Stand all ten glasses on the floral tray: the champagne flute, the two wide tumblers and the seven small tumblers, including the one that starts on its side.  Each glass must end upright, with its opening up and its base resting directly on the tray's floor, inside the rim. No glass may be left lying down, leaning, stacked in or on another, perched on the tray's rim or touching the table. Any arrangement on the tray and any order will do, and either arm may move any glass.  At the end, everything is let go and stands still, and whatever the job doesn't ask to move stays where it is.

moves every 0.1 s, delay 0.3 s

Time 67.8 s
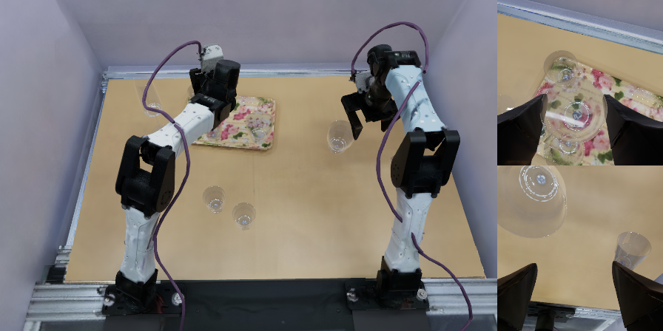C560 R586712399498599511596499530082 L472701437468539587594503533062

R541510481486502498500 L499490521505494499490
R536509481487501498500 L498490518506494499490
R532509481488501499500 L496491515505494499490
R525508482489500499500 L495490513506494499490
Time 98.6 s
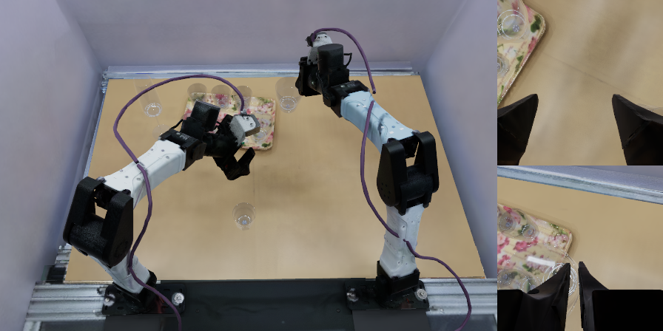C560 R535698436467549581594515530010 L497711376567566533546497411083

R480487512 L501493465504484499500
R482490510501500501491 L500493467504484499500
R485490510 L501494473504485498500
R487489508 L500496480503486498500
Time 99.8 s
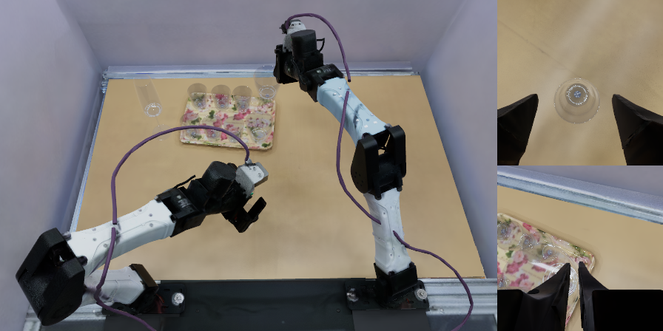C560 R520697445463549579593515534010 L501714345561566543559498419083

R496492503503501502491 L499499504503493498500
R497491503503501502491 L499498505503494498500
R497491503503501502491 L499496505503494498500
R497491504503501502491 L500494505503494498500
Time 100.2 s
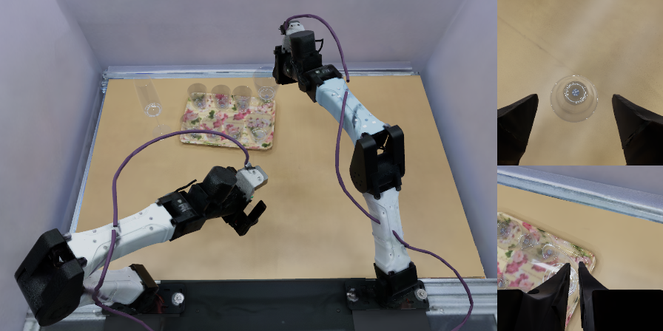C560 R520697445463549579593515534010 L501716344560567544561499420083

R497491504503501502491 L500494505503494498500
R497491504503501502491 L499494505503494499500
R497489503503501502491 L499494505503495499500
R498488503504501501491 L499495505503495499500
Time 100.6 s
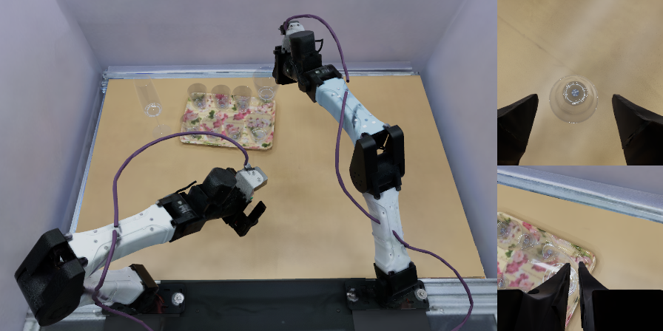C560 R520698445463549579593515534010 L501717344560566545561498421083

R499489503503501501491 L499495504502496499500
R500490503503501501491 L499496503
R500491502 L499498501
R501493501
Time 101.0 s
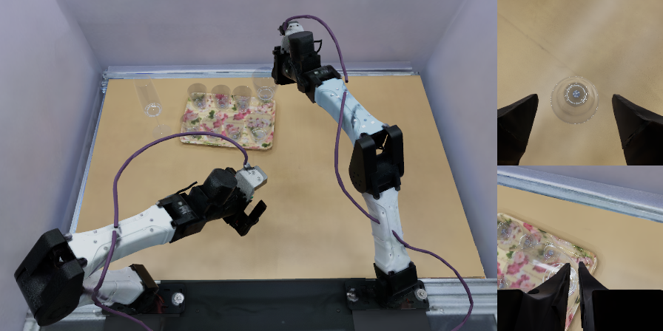C560 R519698445463549579593515534010 L501716345559566547563499422083

R501495500
R501497500
R501498499
R500498499
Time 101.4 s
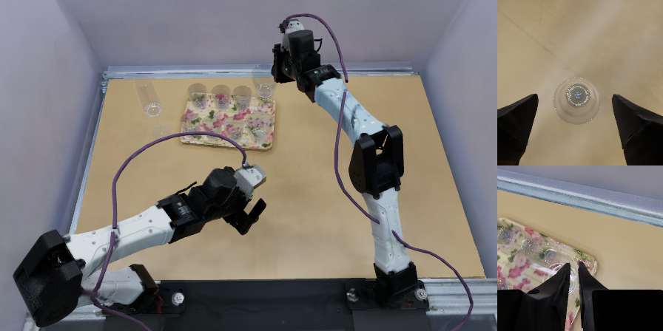C560 R519696446464547581593515533010 L500715346558565550565500424083

R501498499
R501498500
R501498499
R500498499
R500498499
R500498499
R500498499
R497501498499499501491
R493504496499498502491
R493510497 L501498501501501499500
R493518498500498502491 L502497502
R495533497 L504504502
R496542497 L505512500502501498500
R496535497 L505515500
R495531499501498501491 L503525499500501500500
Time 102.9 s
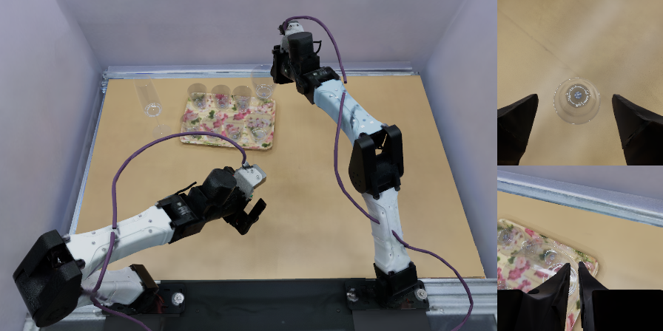C560 R519699446464546581593516533010 L500715346558564550565500424083

R495531500 L504529500
R495527500 L504524501
R496532498 L503521500
R496532498498498500491 L504515501501500499500
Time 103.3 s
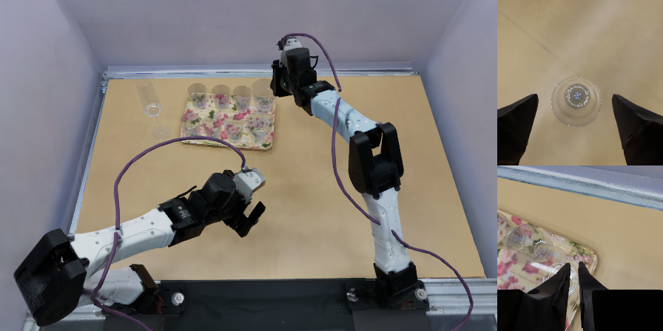C560 R519710445464549580593516533010 L500718345559564550565500424083

R496531498 L504510501
R496533496496498499491 L503510500
R497534496495498499491 L502507500
R497534495495498499491 L502506501
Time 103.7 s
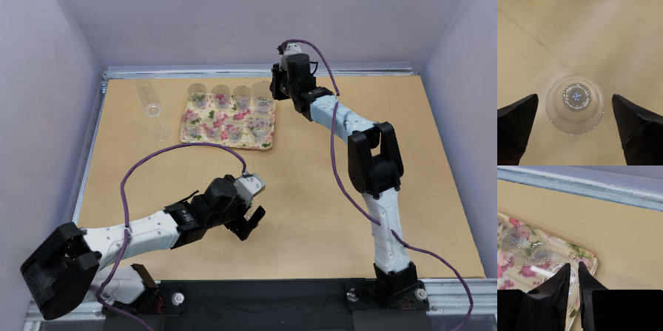C560 R519713445463545581593516533010 L500725345558565550565500424083

R497533494495498499491 L501506500
R497532494495498498491 L500507500
R497530494495498498491 L500506499
R497529495495498499491 L500503500
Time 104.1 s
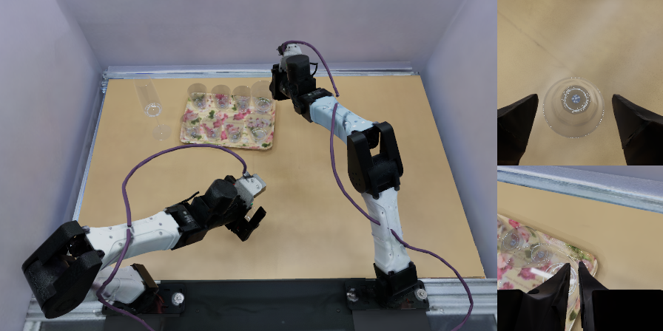C560 R518714446463544582593516533010 L501725345559564550565500424083

R498527495495498499491 L501501500500500500472
R498521495496499499491 L500500501500500500472
R499509497 L500500500500500500479
L500500500499500500494
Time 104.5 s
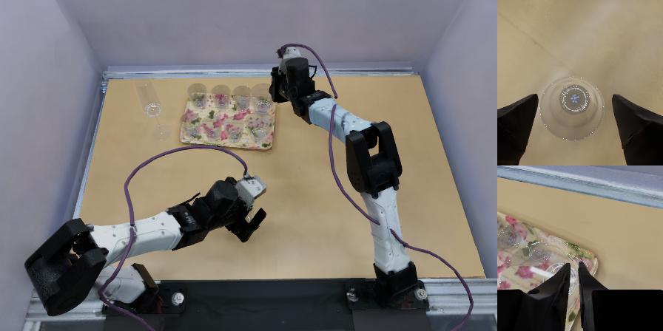C560 R518718445463545581593516534010 L501727345559564549565500424080

R499501499499500500514 L498502499499500501494
R500501499499500500512 L497503498498500502494
R500501498498500499511 L496497497498500503504
R501503498 L494492496497500504500
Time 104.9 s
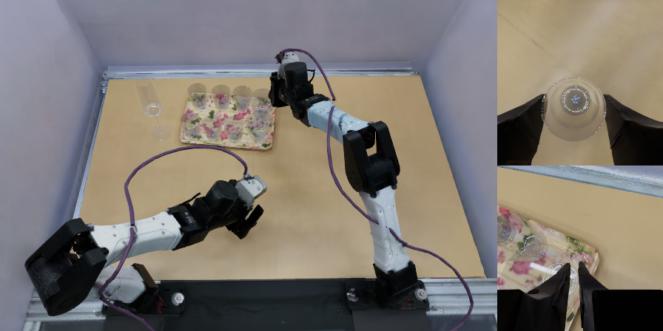C560 R518722445463547580593516534010 L501727345559564549565500424062

R502499497 L494477500498499503490
R503495497497500498500 L495463504498498502504
R504492496496500498500 L498451509500498499500
R503470497498500498500 L498446527502495498500
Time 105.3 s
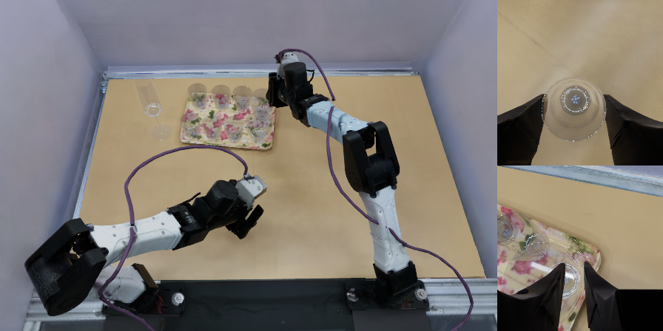C560 R517722444462547580592517534021 L501727345558565549565500424062

R502445500 L493449543501491499500
R504438491501498498500 L489461551500490500500
R507438479502497497500 L490473549499492501500
R510446467500496496500 L491483541498494502500
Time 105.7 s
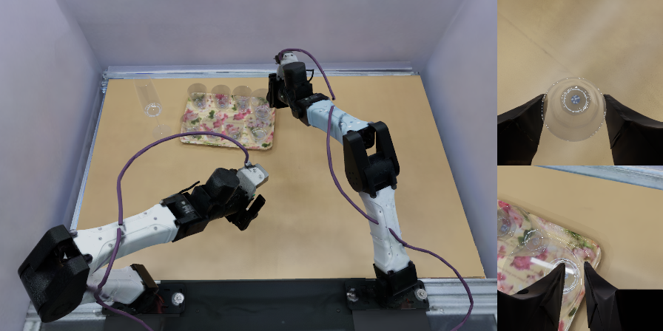C560 R518722443463551578593517534021 L501715349557564551567500426062

R512457457499495494500 L492485539498495502500
R513468453499494493500 L493480541499495501500
R514481450498494492500 L493478543500494500500
R514486450497494491518 L493478544500494500500
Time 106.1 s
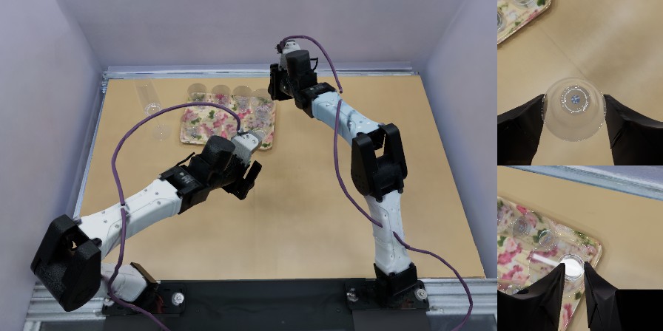C560 R518708439462551577592516535021 L498707365550565558576500435062

R514486451498494491518 L493478543500494500500
R515485452499494491513 L493479543500493500500
R516484451499494491519 L492479543499493500500
R516483452499494492518 L491479543499492500500
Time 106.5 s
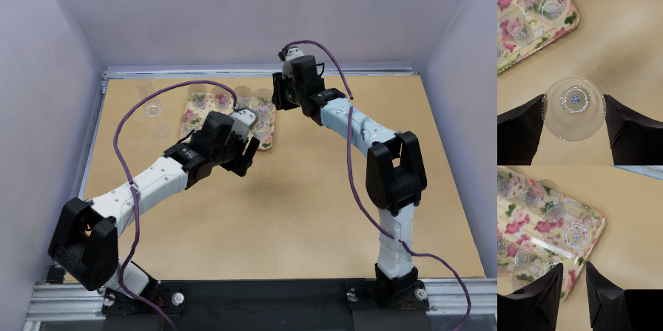C560 R521705425461556573591512540032 L496703379544565562582500442062

R516485453499495492513 L490480542499492500500
R516488454499495492519 L488480542499491500500
R516490455499496492519 L488480542499490501500
R515491458499496493514 L487480542498490501500
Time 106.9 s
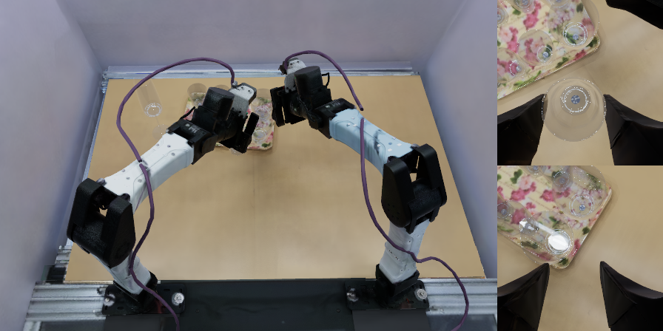C560 R524703411460560569589507545056 L495699393539565565586500448062

R514492468500498494510 L487481542498489500500
R513492476500499494509 L485481541498489500500
R512494483501500495506 L485482540498489500500
R511496488500500495500 L486483541499490500500
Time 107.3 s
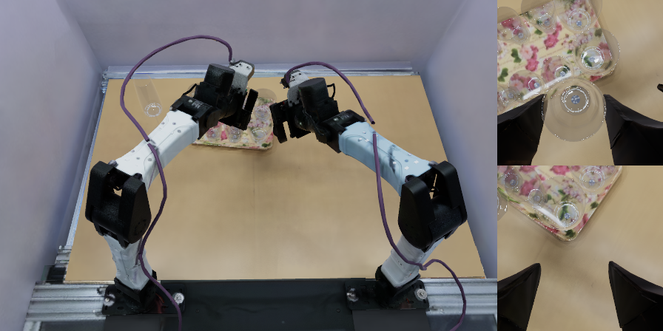C560 R526701398459563566587505550076 L494695407534565568589500455062

R511497491500501496500 L486486542500490499500
R510495495501501496500 L486488540501490499500
R510494496501501496500 L487491531500492499500
R510494496501501496500 L488501522499493499500
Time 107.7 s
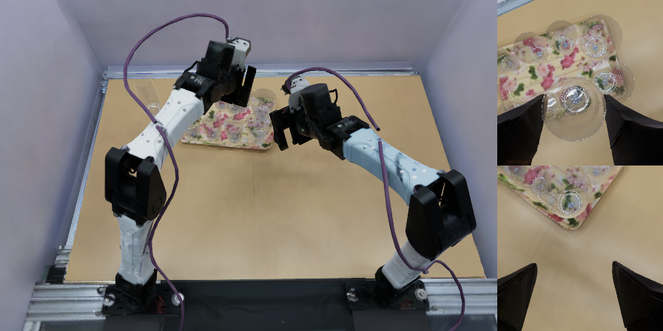C560 R527701393459564565586504551083 L493691419529564571592500462062

R509494496501501497500 L489507514499494500500
R508494497501501497500 L490511510499494500500
R506496498 L491510511500494499500
R503500499 L492507511501495499500
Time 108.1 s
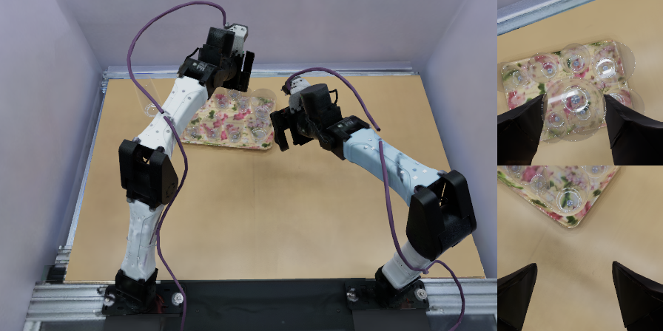C560 R528701393460565565586503551083 L491691431525563574595500468062

R501502500 L492504511501495498500
R500502501 L491504509501496499500
L491505507501496499500
L491505505501496499500
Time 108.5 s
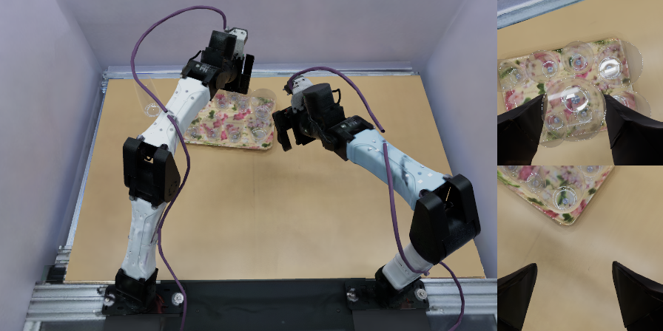C560 R529699392461565566586500550083 L491695433522565573596500471062

L491505504501496499500
L491501504501496499500
L492494505503497498500
L492490506503497498500
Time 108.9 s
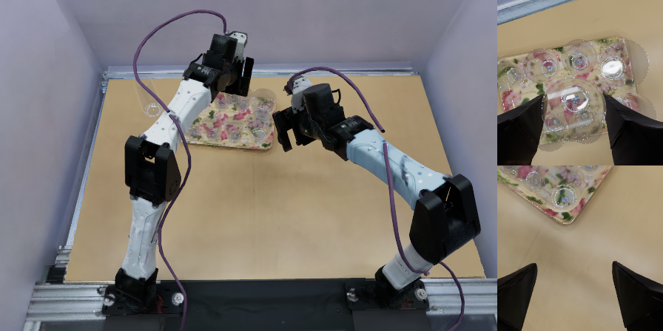C560 R529699392462565566586500550083 L491700433521566572596500472062

L492490505503497498500
L492487505503497498500
L492487505503497498500
L492487505503497498500
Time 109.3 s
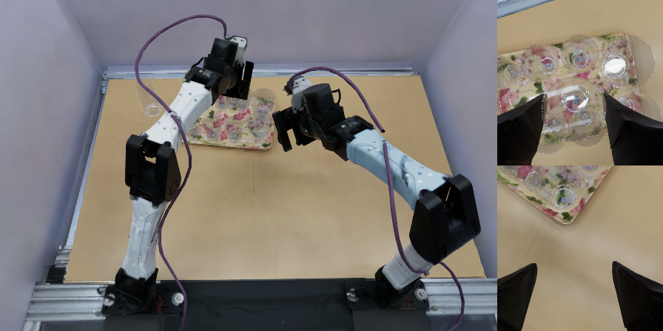C560 R529699392462565566586500550083 L490702433520567572596500473062

L493487504503498499500
L495488503503498499500
L498488501
R499498500 L501489500
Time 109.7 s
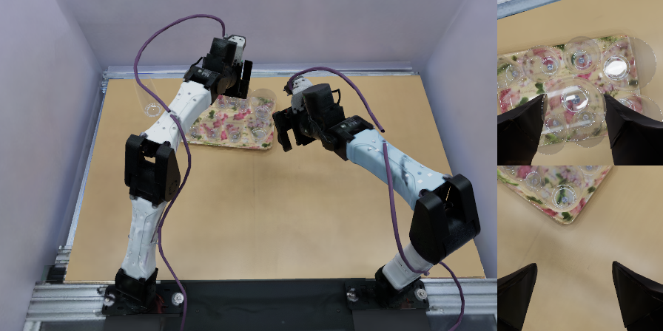C560 R529699392462565566586500550083 L489702434519566572597500475062

R499497501 L501490499
R499498501 L501490499
R499498501 L501491499
R499498501 L501494499
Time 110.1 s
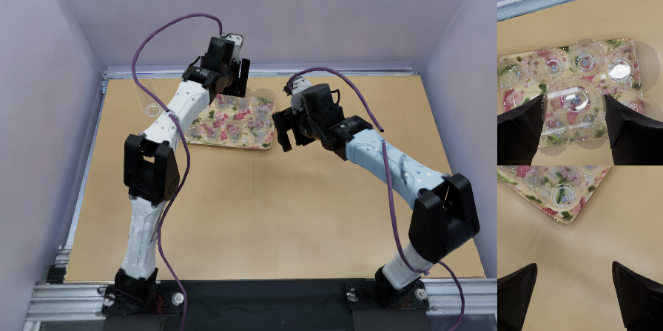C560 R529700392462566565586500550083 L488702435518565573597500476062

R499498501 L501498499
R499498501
R499498501 L501502499
R500498501 L501502499
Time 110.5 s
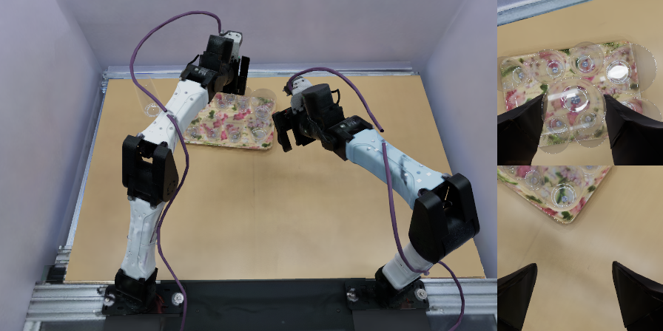C560 R529700392462566565586500550083 L488699435519564575597500476062

R500498501 L501502499
L501502499
L501502499
L501502499
L501502500
L500502500
L499509504500502500500
L498515507501504499500
L498530507501504499500
L496541506500504500500
L496537506501503500500
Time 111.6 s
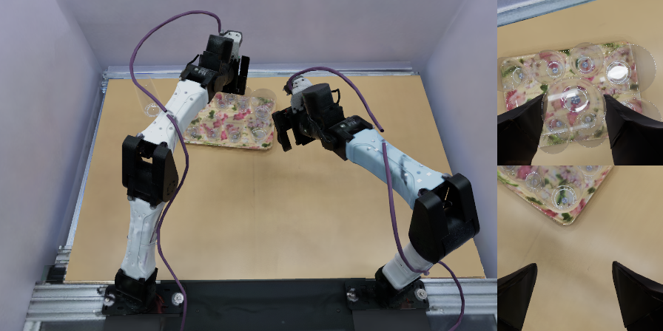C560 R529699392462565566586500550083 L488699435519564575597499476062

L498533506502503500500
L500533507503503499500
L500528506503503499500
L500527505502503500500
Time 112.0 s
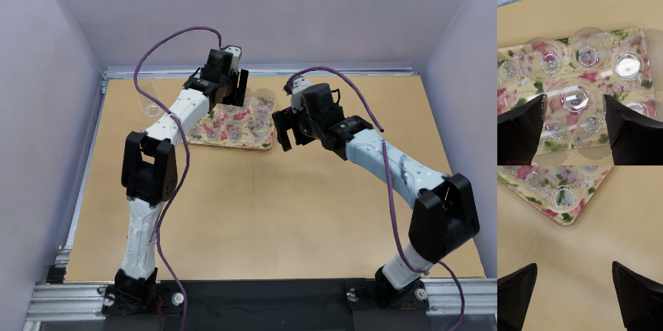C560 R529699392462565566586500550083 L487712434519566572597499476062

L499524506502503500500
L499521506501503500500
L498522504
L498519504499503501500
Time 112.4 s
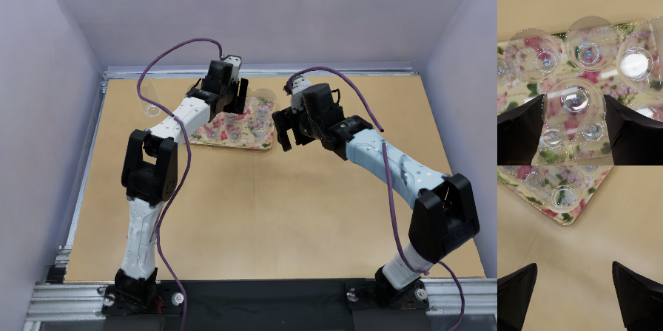C560 R529699392462565566586500550083 L487720434520565573597499475062

L497519503498502501500
L497519502498502502500
L497520501497502502500
L497520501497502502500
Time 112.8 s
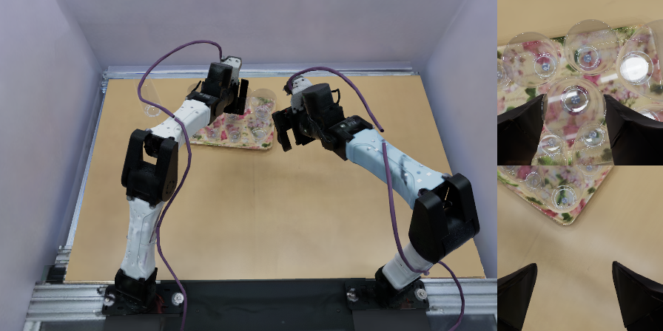C560 R529699392462565566586500550083 L487721435521563575597498475062

L497521501497502502500
L497520501497502502500
L498517500497502502500
L499511499
L501502499
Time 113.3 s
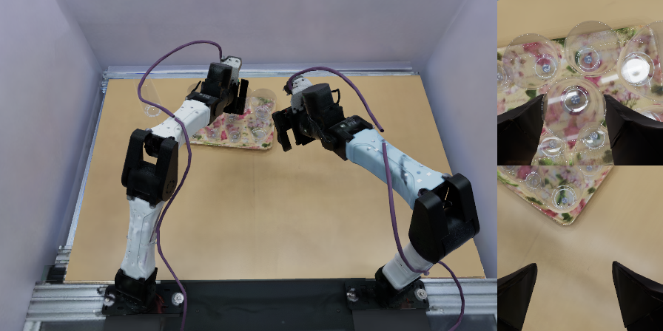C560 R529699392462565566586500550083 L487721435521563575597499474062

L501499498500501500514
L500500497499500500509
L499493496498500500508
L499487495
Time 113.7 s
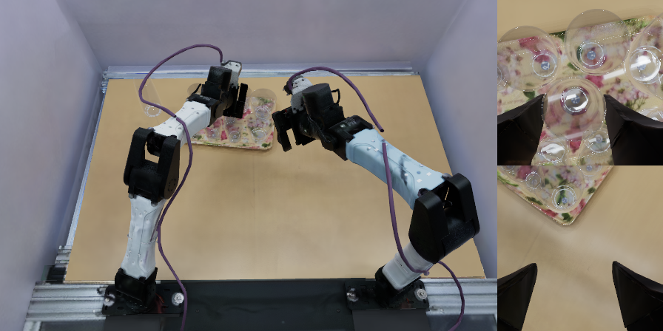C560 R529699392462565566586500550083 L486726435521565573596500473062

L501462497500499500500
L504437500503499499500
L499423486507497497500
L493421468510495496500
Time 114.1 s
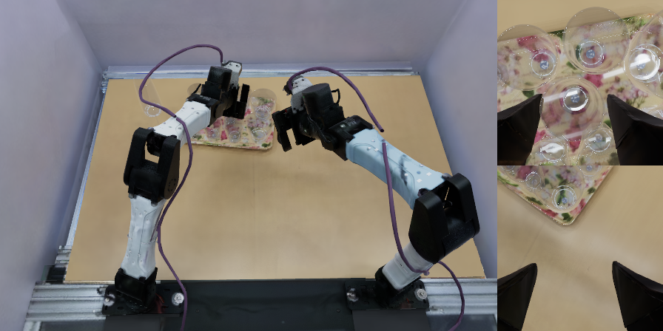C560 R529699392462565566586500550083 L486726435521566572596500472072

L485439450508493497500
L483451451509492497500
L487463457511492496500
L492477470508494497500
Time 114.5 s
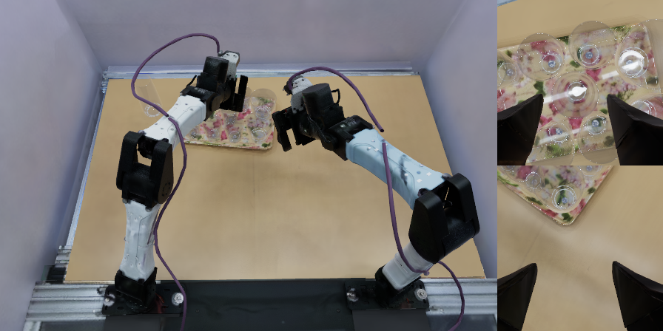C560 R529699392462565566586500550083 L485713431521564574596500473072

L487479474508493497512
L482474476510492496512
L474473469510491496510
L479470476510492495500
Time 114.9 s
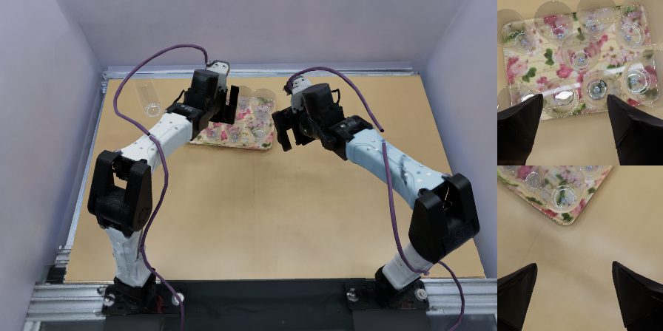C560 R529699392462565566586500550083 L480706417519560578597501476072

L477467480511492495500
L472471481511492495500
L463477474509491496500
L471478481508492497500
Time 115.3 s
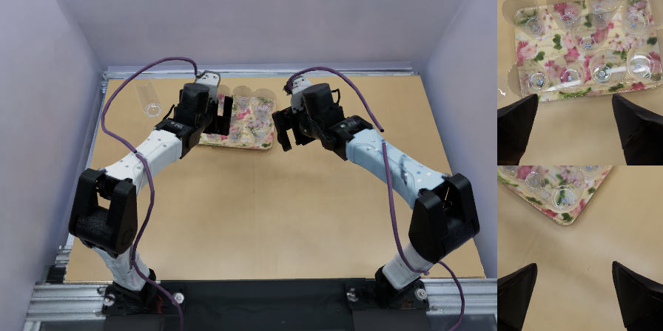C560 R529699392462565566586500550083 L475704408516557581598502479083

L471474484510492497500
L469476484510493497500
L461481478509493498500
L469481484508494498500
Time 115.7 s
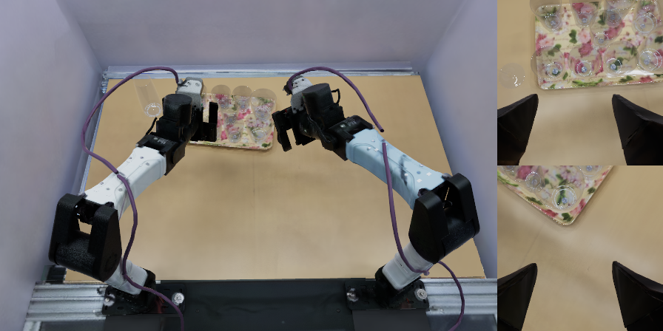C560 R529699392462565566586500550083 L466698401513550586599500484083

L470476490510495498500
L470477494510496498500
L461480492510496499500
L470482493508497499500
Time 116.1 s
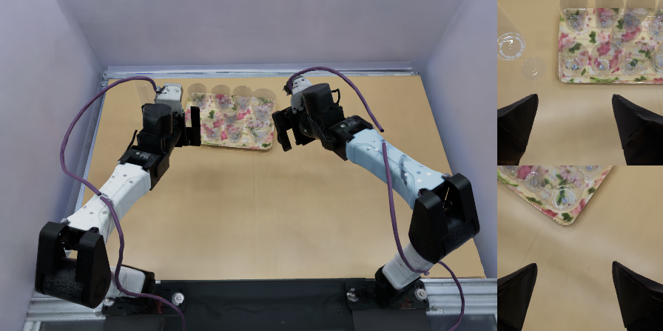C560 R529699392462565566586500550083 L455694395507543590600500492083

L473481502509497499500
L473484511509498500500
L465488516509496500500
L470492515507496500500
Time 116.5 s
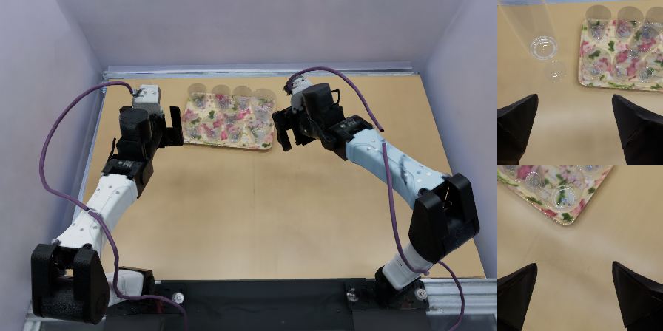C560 R529699392462565566586500550083 L444690393502537593600499498083

L483500519505498500500
L495505521504500500500
L498506523504500500500
L497502521504499500500
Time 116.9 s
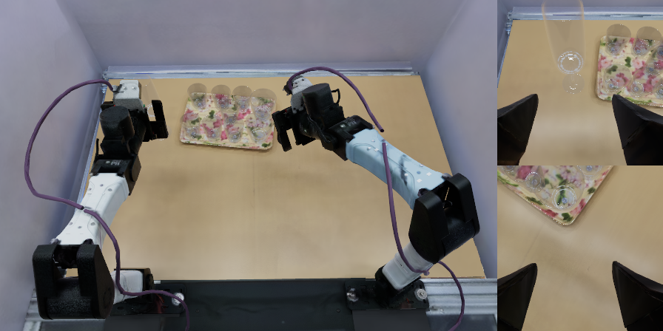C560 R529699392462565566586500550083 L433687397497530595600500503083

L496496518505499500500
L496491516506499500500
L496489515506498500500
L497488514505498499500
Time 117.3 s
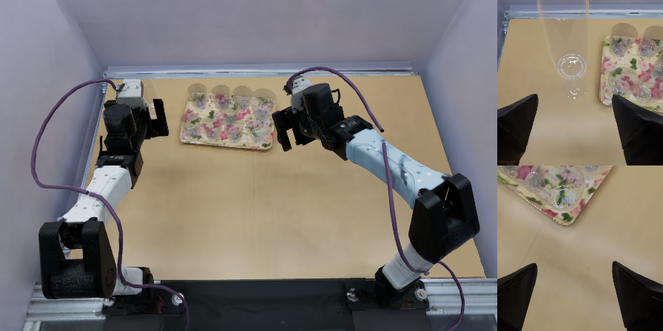C560 R529699392462565566586500550083 L432693403497531595600500503083

L498488514505498499500
L498488515505498499500
L497488513505498499500
L498487510505498499500
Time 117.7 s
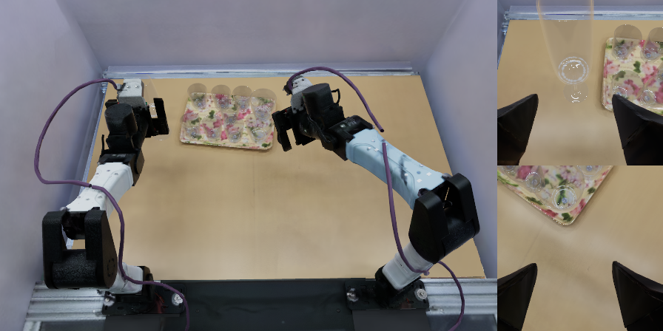C560 R529699392462565566586500550083 L431695405496530595600500504083

L498485508505498499500
L498484507505498499500
L498485506504498499500
L498486506504498499500
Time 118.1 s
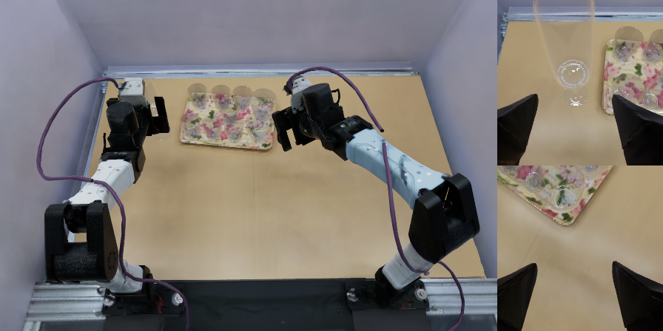C560 R529699392462565566586500550083 L431696407496530595600500504083

L498488505503498499500
L498493503
L499498501
hold
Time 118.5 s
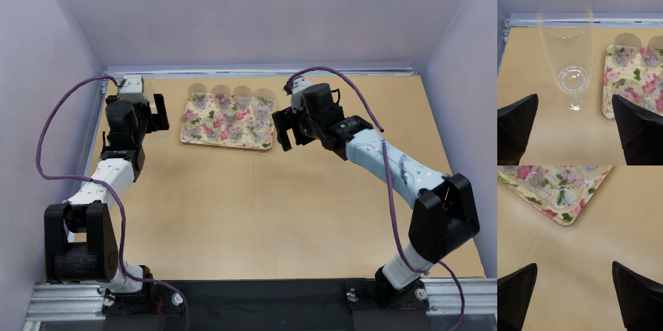C560 R529699392462565566586500550083 L431694408496527596600500504083

hold
hold
hold
hold
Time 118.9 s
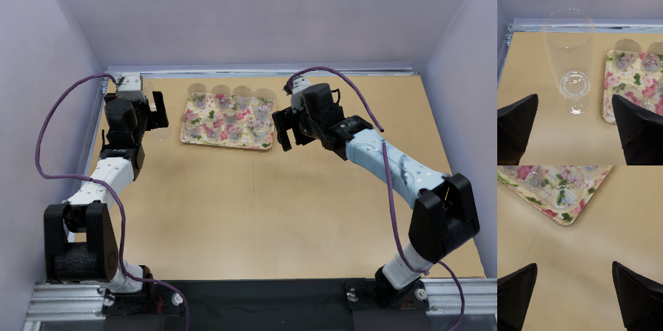C560 R529699392462565566586500550083 L431692409495526597600500505083

L499503508
L497505516500501500500
L496510528
L495513534
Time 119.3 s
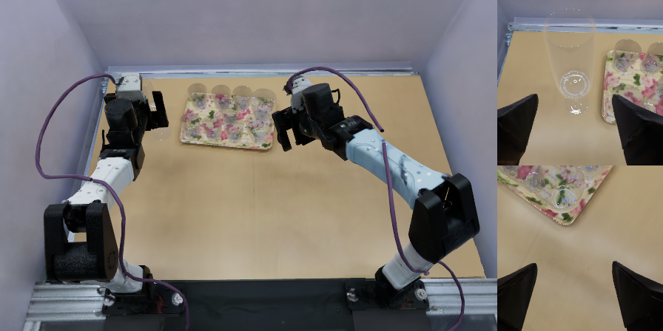C560 R529699392462565566586500550083 L431692409495526596600499505083

L497511533
L499507529
L500501519
L500497513503501500500
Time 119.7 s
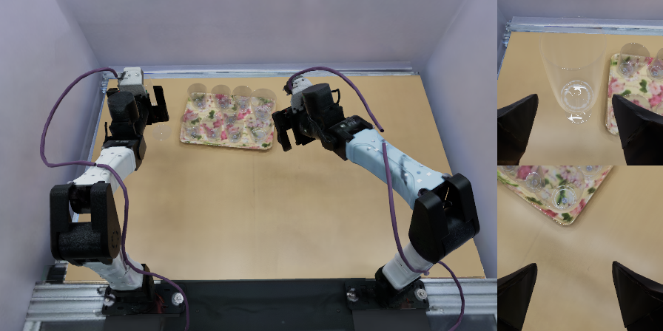C560 R529699392462565566586500550083 L429697417494528596600499506083

L500495507
L500496505
L500496503
L500498502
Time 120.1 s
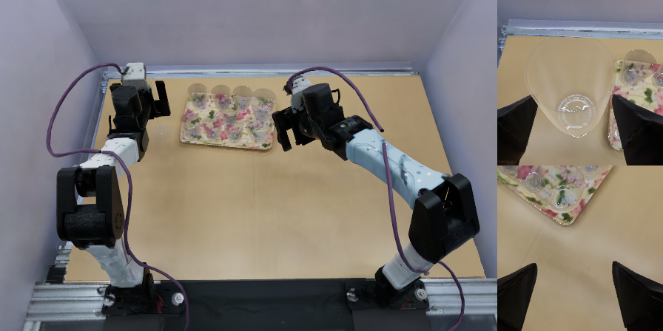C560 R529699392462565566586500550083 L429699423494528596600499506083

hold
hold
hold
hold
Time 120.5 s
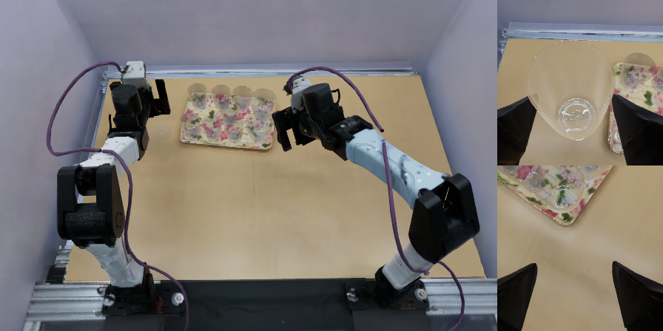C560 R529699392462565566586500550083 L429699424494527596600499506083

L501499500500501500465
L501500500500501500465
L501500500500501501474
L501500499500500501493
